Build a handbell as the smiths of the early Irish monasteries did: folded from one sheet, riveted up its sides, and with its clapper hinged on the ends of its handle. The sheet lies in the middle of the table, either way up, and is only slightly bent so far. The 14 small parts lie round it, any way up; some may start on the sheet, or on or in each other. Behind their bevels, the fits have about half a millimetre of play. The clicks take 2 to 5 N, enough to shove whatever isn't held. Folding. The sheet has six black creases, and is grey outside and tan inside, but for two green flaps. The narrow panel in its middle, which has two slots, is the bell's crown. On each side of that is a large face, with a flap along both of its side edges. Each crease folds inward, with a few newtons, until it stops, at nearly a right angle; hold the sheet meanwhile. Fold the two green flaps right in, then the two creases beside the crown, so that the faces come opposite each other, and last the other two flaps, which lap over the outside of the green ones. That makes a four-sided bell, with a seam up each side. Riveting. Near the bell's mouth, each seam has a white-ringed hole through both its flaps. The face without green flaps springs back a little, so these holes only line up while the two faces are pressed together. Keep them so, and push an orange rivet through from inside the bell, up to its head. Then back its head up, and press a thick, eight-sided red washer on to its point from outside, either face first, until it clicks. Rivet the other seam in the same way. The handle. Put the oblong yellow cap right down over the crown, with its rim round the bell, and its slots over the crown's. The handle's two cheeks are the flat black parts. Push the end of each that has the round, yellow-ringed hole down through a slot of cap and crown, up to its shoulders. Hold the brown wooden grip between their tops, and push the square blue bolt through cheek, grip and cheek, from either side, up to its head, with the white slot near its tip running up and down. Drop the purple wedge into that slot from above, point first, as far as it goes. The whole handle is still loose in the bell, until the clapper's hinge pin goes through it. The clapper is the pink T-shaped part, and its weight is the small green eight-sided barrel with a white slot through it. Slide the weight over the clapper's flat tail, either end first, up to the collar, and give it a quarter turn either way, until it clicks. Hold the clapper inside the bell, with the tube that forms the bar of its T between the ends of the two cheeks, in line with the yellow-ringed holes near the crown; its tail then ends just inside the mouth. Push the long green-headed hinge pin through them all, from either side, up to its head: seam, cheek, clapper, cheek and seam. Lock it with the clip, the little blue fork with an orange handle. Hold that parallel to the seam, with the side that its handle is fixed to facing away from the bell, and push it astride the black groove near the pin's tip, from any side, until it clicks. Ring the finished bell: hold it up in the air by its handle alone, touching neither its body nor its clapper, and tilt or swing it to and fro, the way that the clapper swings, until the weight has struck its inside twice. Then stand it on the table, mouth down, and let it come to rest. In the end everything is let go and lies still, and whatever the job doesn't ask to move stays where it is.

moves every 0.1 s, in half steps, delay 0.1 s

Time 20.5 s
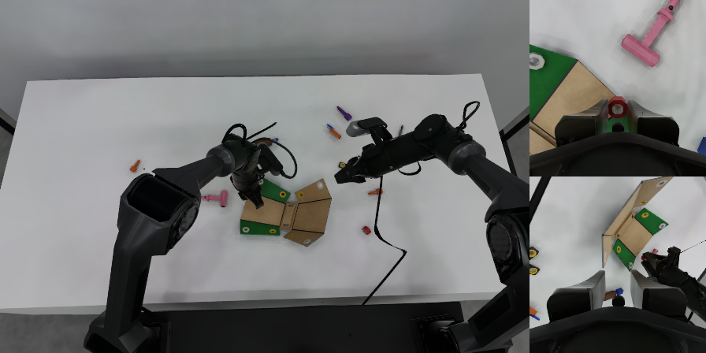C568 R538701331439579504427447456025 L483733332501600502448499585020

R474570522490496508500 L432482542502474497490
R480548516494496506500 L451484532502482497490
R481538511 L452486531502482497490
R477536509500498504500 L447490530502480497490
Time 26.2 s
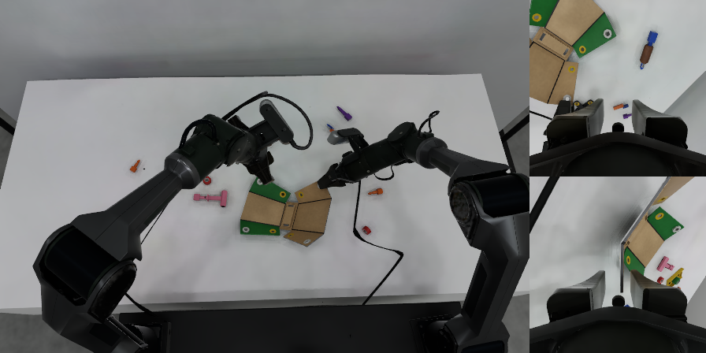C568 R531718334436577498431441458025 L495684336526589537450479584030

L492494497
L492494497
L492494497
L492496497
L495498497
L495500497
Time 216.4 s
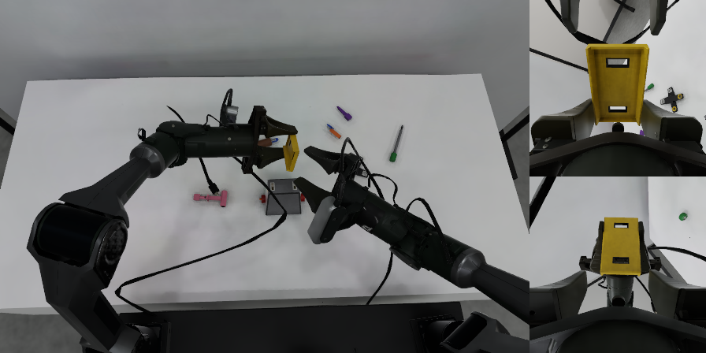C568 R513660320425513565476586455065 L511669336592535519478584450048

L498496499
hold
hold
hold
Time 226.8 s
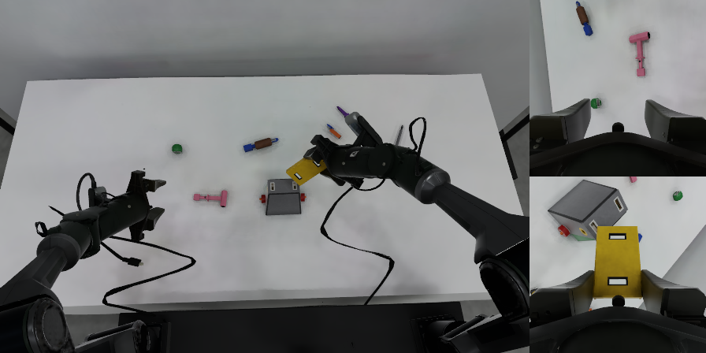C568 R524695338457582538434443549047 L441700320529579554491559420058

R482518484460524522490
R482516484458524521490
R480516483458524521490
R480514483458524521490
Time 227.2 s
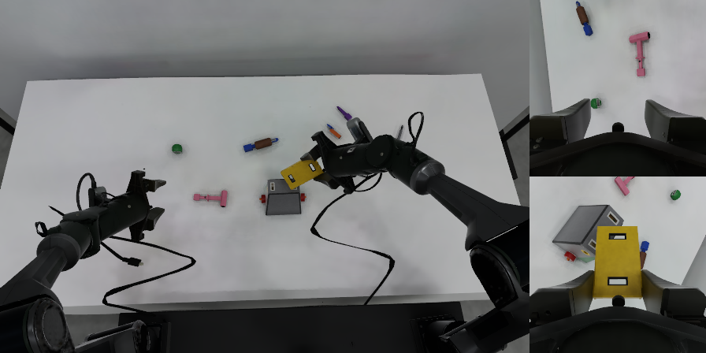C568 R522698336453584527448449569047 L441700320529579554491559420058

R480512483458524521490
R480510483458524521490
R479510482457524520490
R476508482457524520490
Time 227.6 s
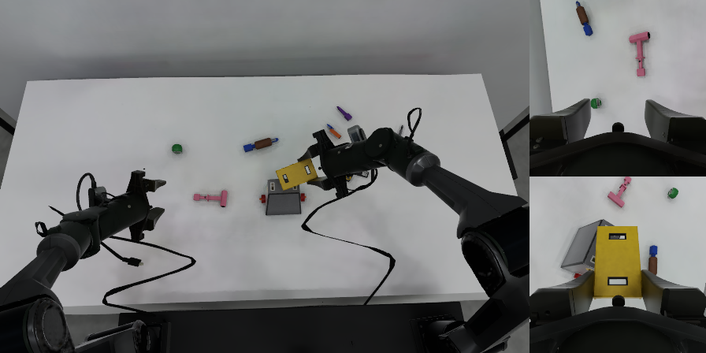C568 R519701335447584515466463586047 L441700320529579554491559420058

R476508482457524520490
R478506483457524520490
R476506485455522521490
R476510485454522520490
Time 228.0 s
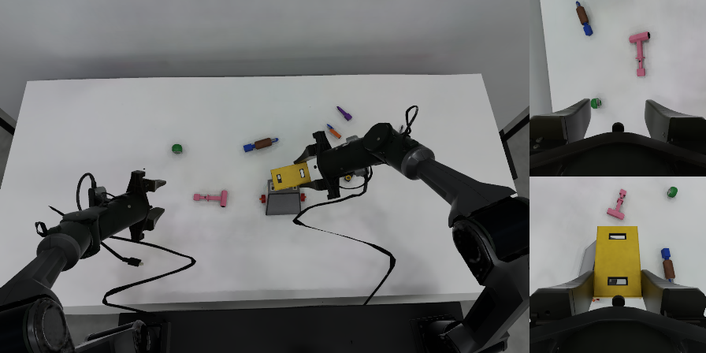C568 R516703333441580504481481596047 L441700320529579554491559420058

R476514485454520520490
R481520488467514514490
R488520490479508510490
R491518492488504507490
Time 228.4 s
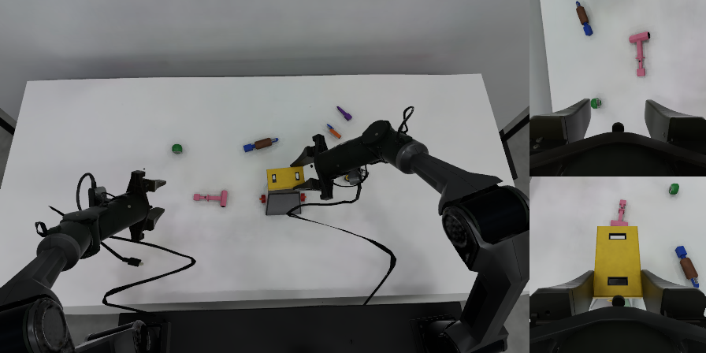C568 R514707332435576495491498600047 L441700320529579554491559420058

R494514491492502505490
R495514490495502504490
R495516490495502504490
R497518491493502503490
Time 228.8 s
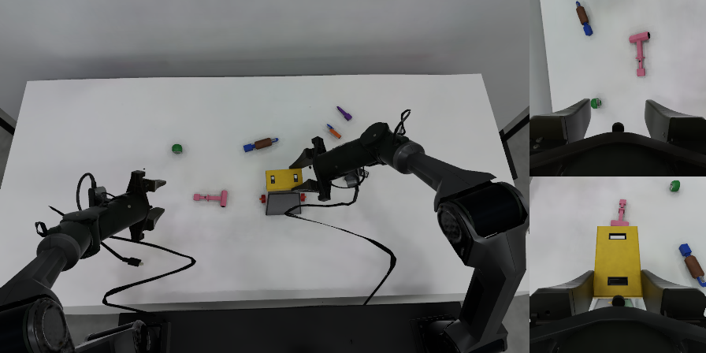C568 R513709332434575495492500600047 L441700320528579554491559420058

R498518492493502503490
R498512492
R498506492
R498502492
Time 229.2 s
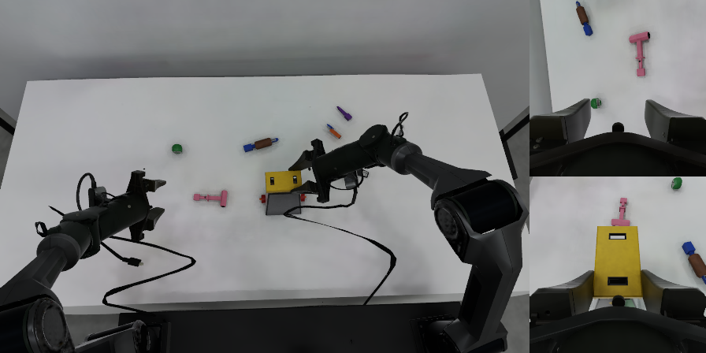C568 R513711332434574494493502600047 L441700320529579554491559420058

R500504493
R500504493
R500502493
R500502496
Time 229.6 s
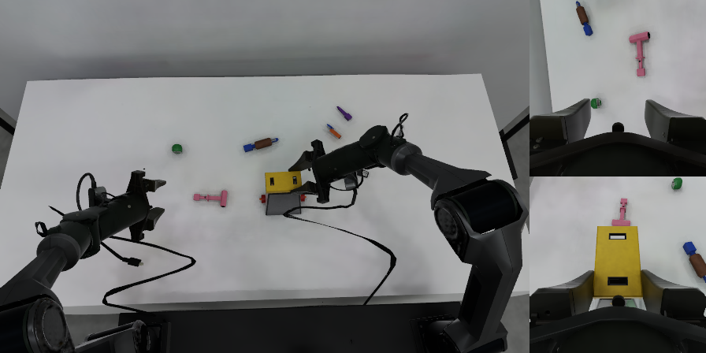C568 R513711331433574493493503600047 L441700320528579554491559420058

hold
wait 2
R501498498
R501498498501500503490
hold
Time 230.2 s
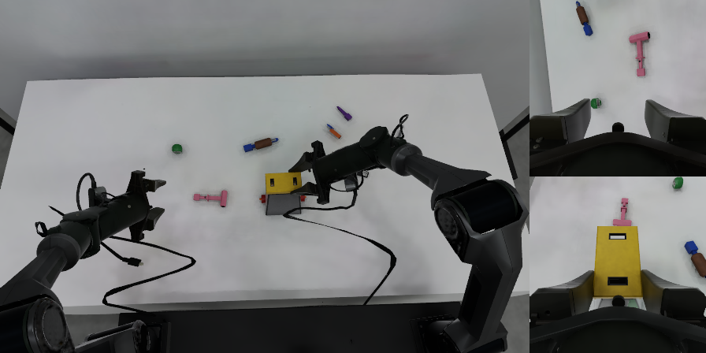C568 R513712331433574493493503600047 L441700320528579554491559420058

R500496500502500504490
hold
hold
R500506500
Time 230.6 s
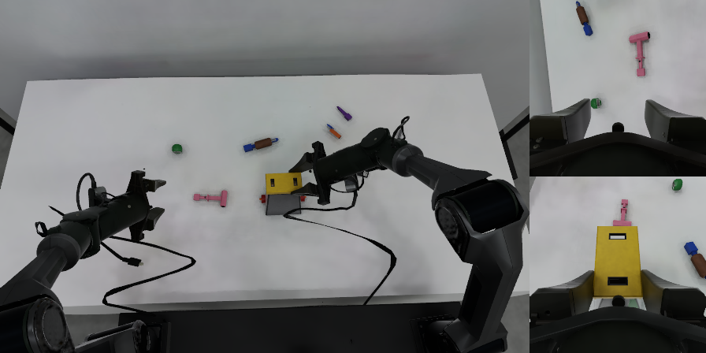C568 R513712331432573494493503600047 L441700320528579554491559420058

R500516500
R500520500
R502526501
R502520501
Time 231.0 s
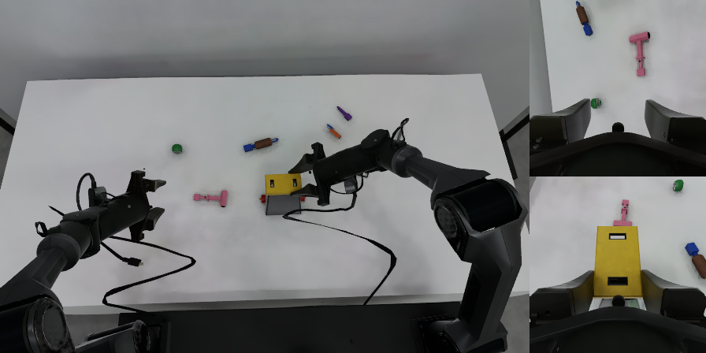C568 R513713330431572494493502600047 L441700320528579554491559420058

R502520501
R502520501
R501520503
R503520502
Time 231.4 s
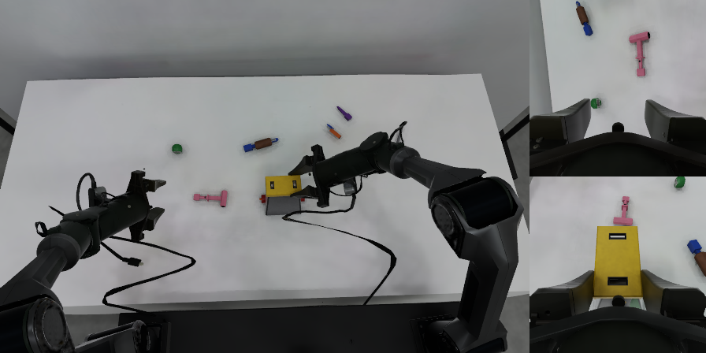C568 R513715330431572494493502600047 L441700320528579554491559420058

R504522500
R504518500
R503514499
R503510499
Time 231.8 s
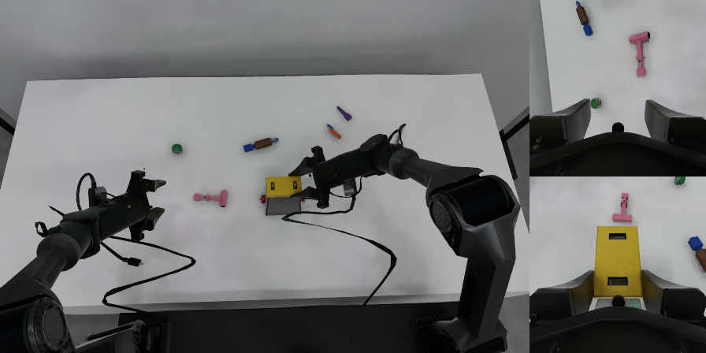C568 R513717331431572494493502600047 L441700320528579554491559420058

R503510499
R501508498
R501508498
R501506498
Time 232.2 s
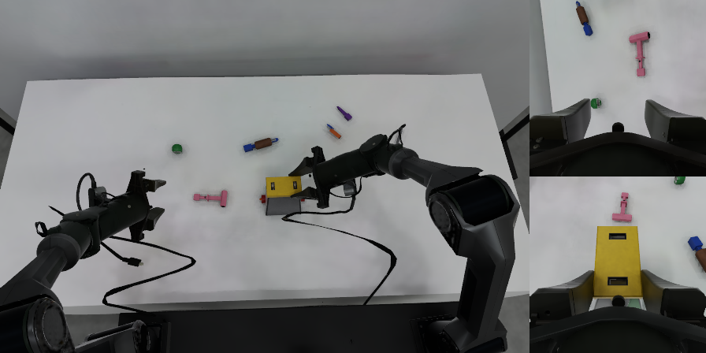C568 R513718331431572494493501600047 L441700320528579554491559420058

R501506498
R501506498
R501506498
R501506498
R503506499
R501504498
R501504498
R501504498
R501504498
R501504498
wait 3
R501502498499500497514
R501502498499500497514
R501502498498500499511
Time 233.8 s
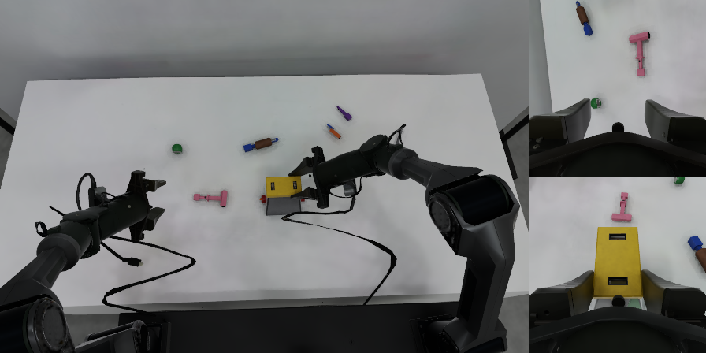C568 R514719331432573494494502600054 L441700320528579554491559420058

R496486502
R491476506
R491478506
R492478505
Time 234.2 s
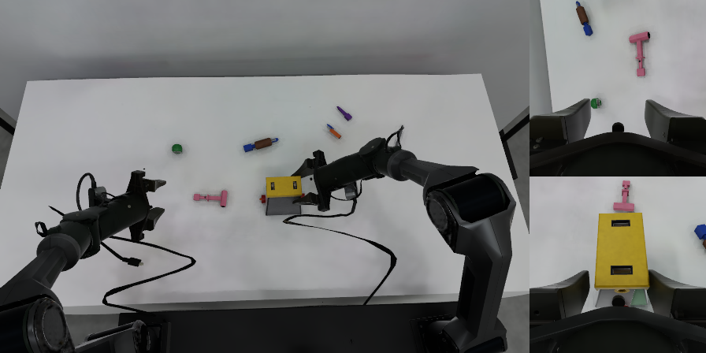C568 R515721330433574493494504600060 L441700320528579554491559420058

R494482506
R507478504
R518474502
R528472501
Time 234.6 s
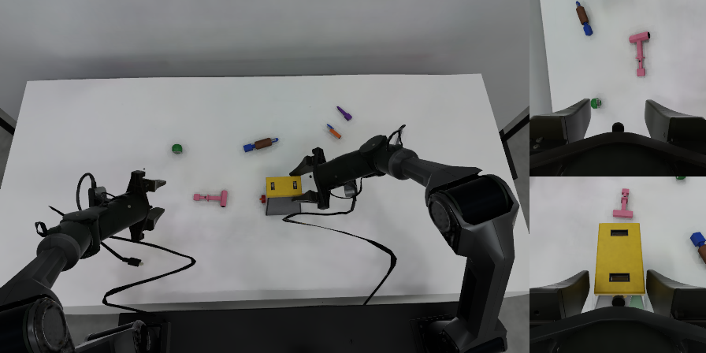C568 R514718330432573494494502600060 L441700320528579554491559420058

R535474501
R535480497502492494500
R533484493505484489500
R530496491509474482470
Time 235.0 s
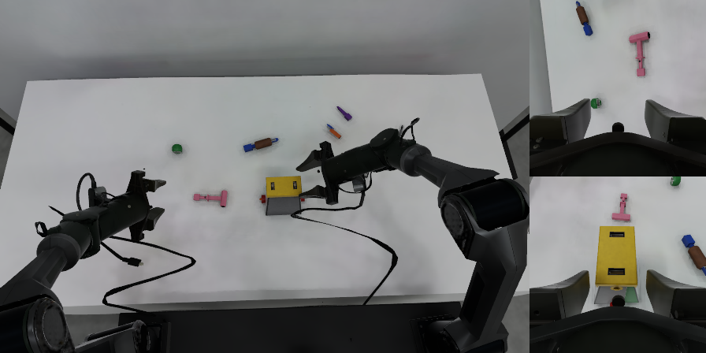C568 R518713331432573493491501600060 L441700320528579554491559420058

R529502492513468480470
R533506497515464476483
R536508499516464475500
R542512505516464472500
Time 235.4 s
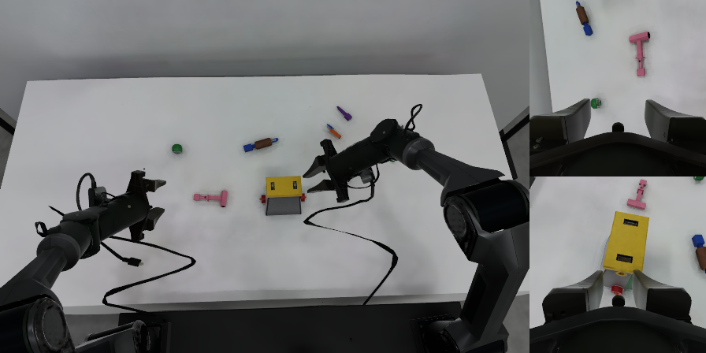C568 R523712331442581488474496596030 L441700320528579554491559420058

R547514509517466470500
R549520512516466468500
R550526515516466468500
R551530521516466468500
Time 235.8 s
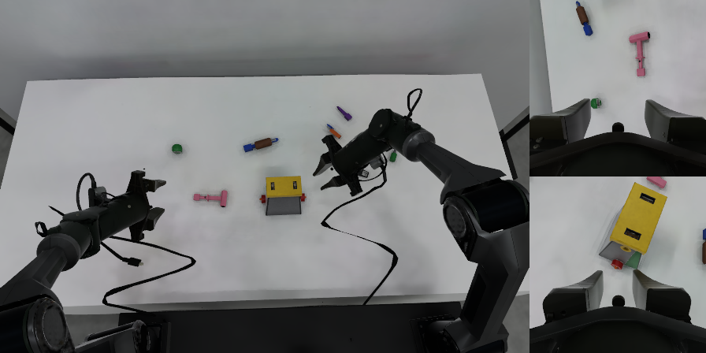C568 R531713333461591487452491588030 L441700320528579554491559420058

R554534523514466466500
R555538528514466466500
R554540530517466466500
R554544535516464468500
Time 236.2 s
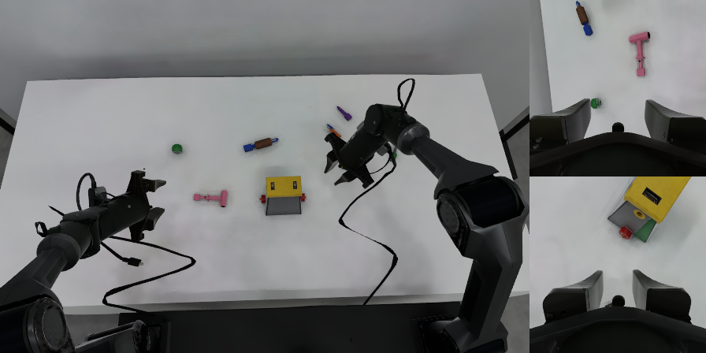C568 R540717338479597490437494578030 L441700320528579554491559420058

R552544538516464468500
R535532530512474477500
R532530528512476481500
R528530530512476481500
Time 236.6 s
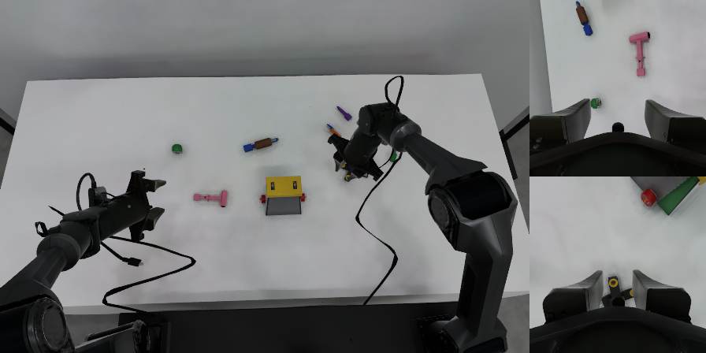C568 R547721342494600493427500568030 L441700320528579554491559420058

R527530532512476481500
R520524525509482487500
R511526519508486491500
R506526516506490494500
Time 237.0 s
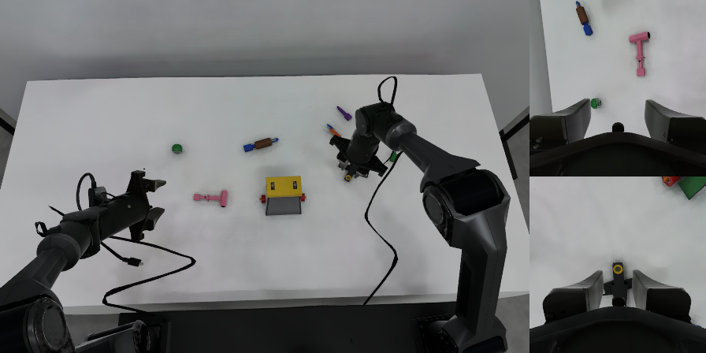C568 R551725345502600496421504561030 L441700320528579554491559420058

R503528514505490496500
R504528512505490496500
R504526512505490496500
R504526512505492496500
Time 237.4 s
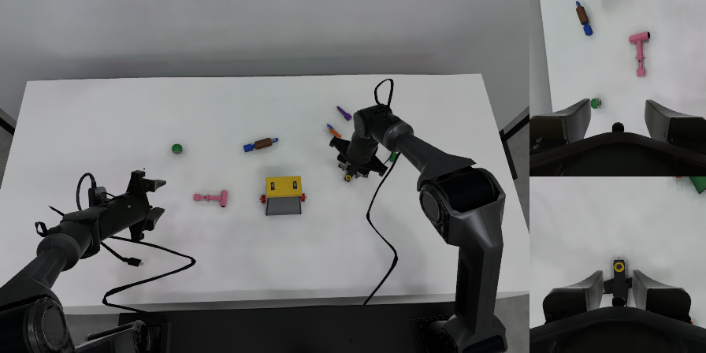C568 R552728346505600497419505558030 L441700320528579554491559420058

R502526511505492496500
R501520510504494498500
R500516507504494498500
R498512506503494499500
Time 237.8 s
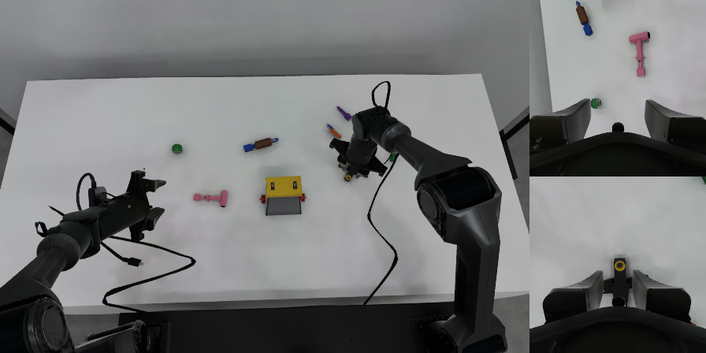C568 R553730346506600498418506557030 L441700320528579554491559420058

R498510506503494499500
R498510506
R498510506
R497508505
R498504503
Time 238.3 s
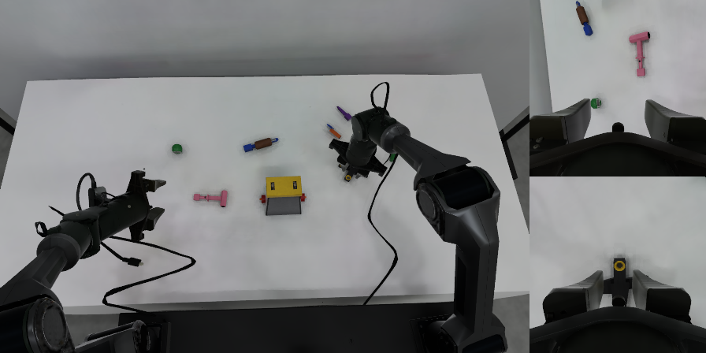C568 R553731347507600499417506556030 L441700320528579554491559420058

hold
hold
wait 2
R502522501
R502544501498502499500
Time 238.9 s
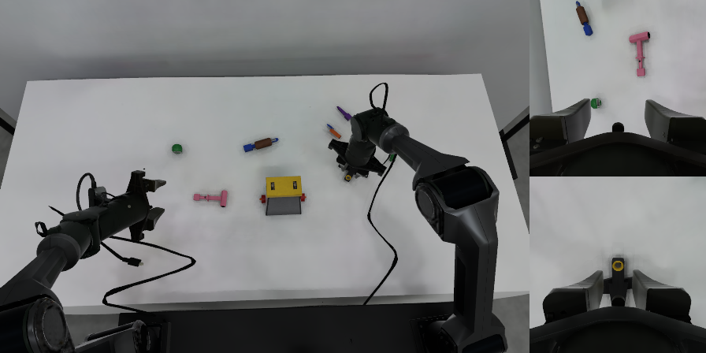C568 R552731347507600500417506555030 L441700320528579554491559420058

R502550501
R502546497
R503530499
R502520501
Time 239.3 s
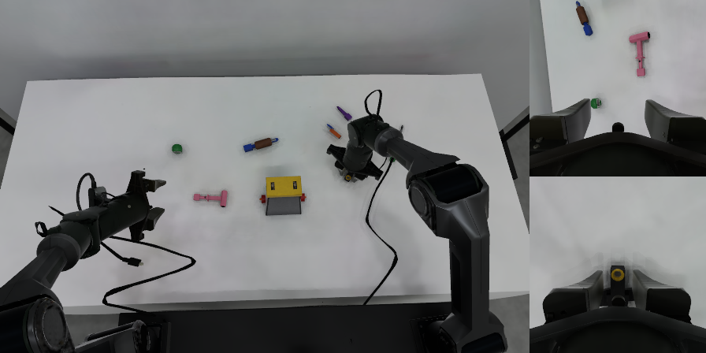C568 R552739347507600499416507555030 L441700320528579554491559420058

R502512497
R502508497
R502504497
R503504495
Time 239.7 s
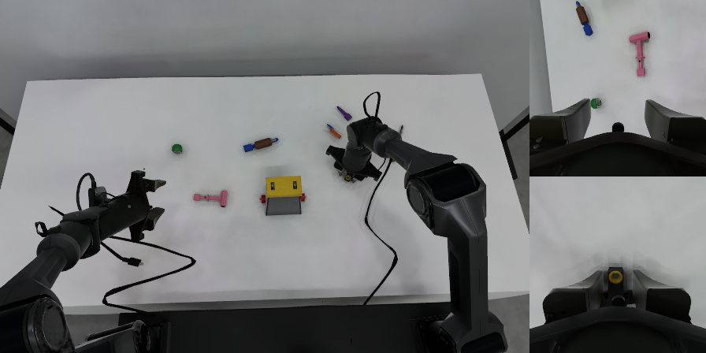C568 R552740348507600500416506554030 L441700320528579554491559420058

R503504495498502499470
R503502495498502499470
R503502495498502499485
R502502497498502499485
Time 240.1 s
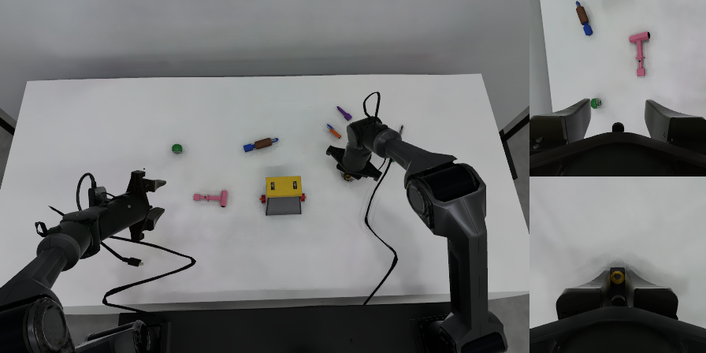C568 R552741348507600500417506555015 L441700320528579554491559420058

R502502497498500499485
R502502497
R502502497
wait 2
R499478497
R499456497
R498444499502508501490
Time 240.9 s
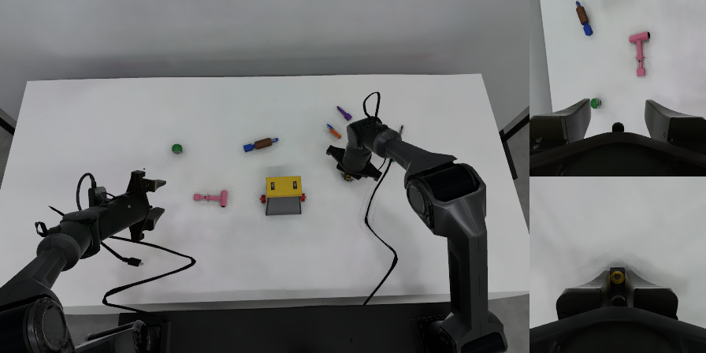C568 R553740347507600499417507555015 L441700320528579554491559420058

R499440502503514502490
R499452502504526500490
R500468500503536502490
R498478499503542502490
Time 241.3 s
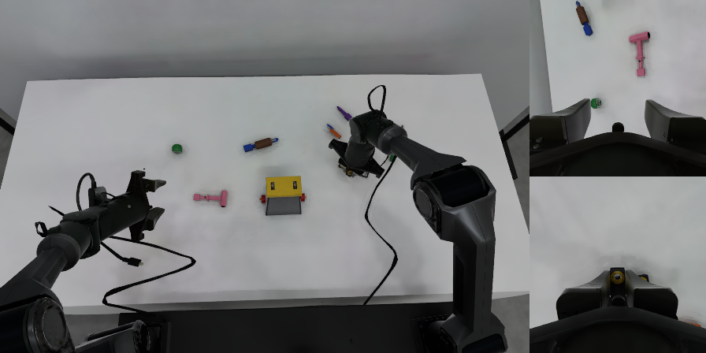C568 R553733348507600500424505564015 L441700320528579554491559420058

R498480499503542502490
R499480502503544502490
R498480503506544502490
R498480503506542502490
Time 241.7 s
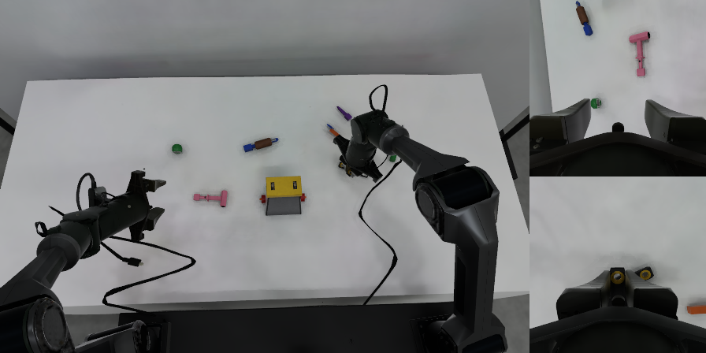C568 R553732347508600500441505581015 L441700320528579554491559420058

R498482503505540503490
R497482505505534503490
R496484507506530502490
R496484507506518502490
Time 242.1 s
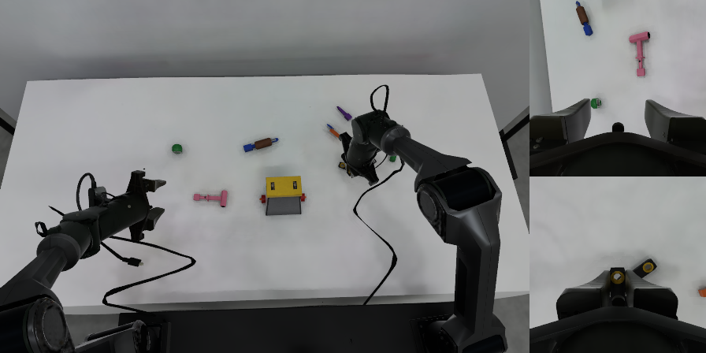C568 R554731347508600499457505590015 L441700320528579554491559420058

R496486507505510503490
R496486507
R496486507
R496486507
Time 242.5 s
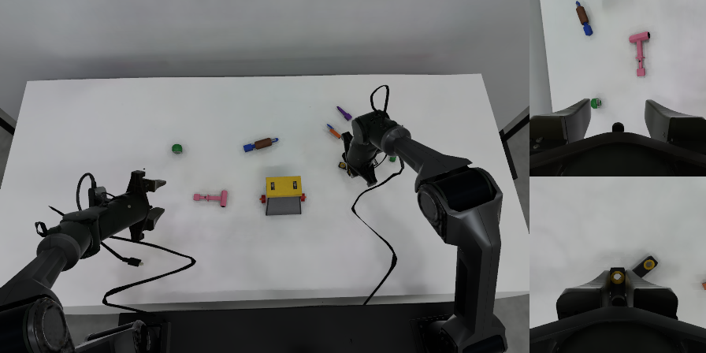C568 R554731346508600498462504592015 L441700320528579554491559420058

R496488507
R496490507
R497494505
R498496503
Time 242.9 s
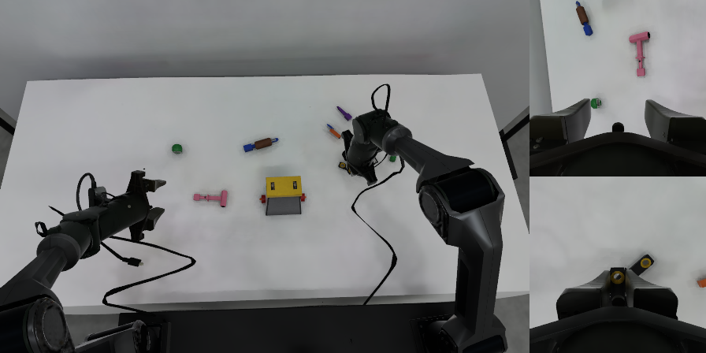C568 R554729347507600500462503593015 L441700320528579554491559420058

hold
hold
hold
R513488494500492500490
R528478490500484500490
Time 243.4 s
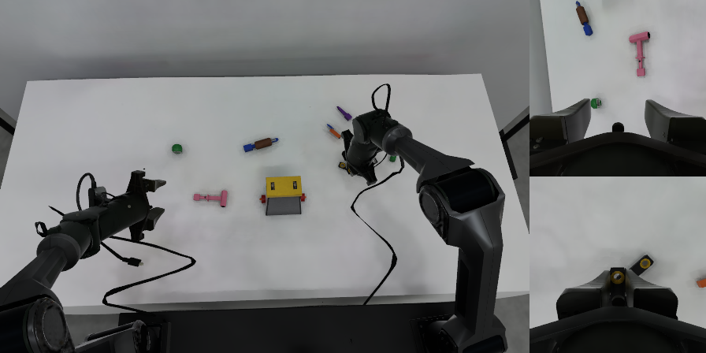C568 R554729347507600500462503593015 L441700320528579554491559420058

R551492473498472499490
R568512461498464499490
R554518468497472498490
R552524464498468499490
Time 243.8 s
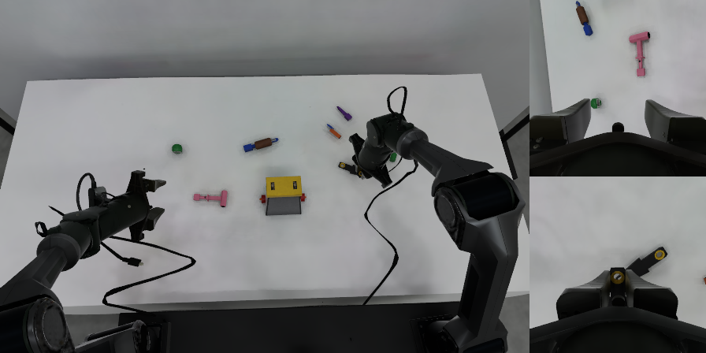C568 R562728342506600501448503585015 L441700320528579554491559420058

R554524461498464499490
R545520467498468499490
R548524462498468499490
R551528454500464500490
